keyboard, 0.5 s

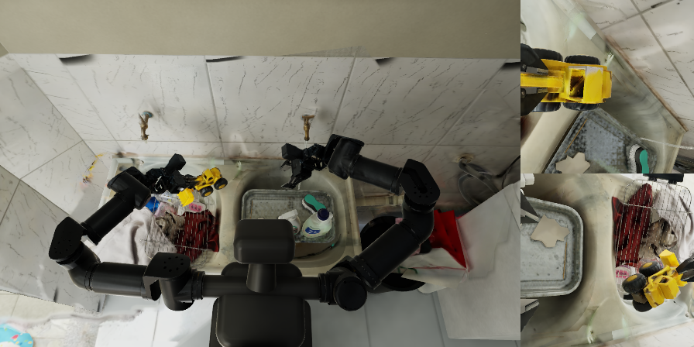R 88 1074 578, -61 79 -3, -2 2 100, 72. L -278 1143 599, 59 72 37, 53 0 -85, 13. Camera 1326, 0 87 49, 100 0 0

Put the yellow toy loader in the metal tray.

R> x1 L> d55 r5 s6 e6 x13
